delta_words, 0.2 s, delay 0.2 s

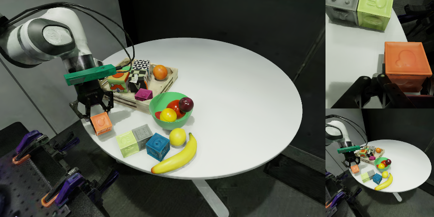R -229 435 391, 19 87 -45, -82 -10 -56, 49. Camera 489, -3 69 72, 100 4 0

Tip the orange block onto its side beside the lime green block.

R right 57 down 9 near 14 tipnear 22 cw 5 tipright 20 close 40
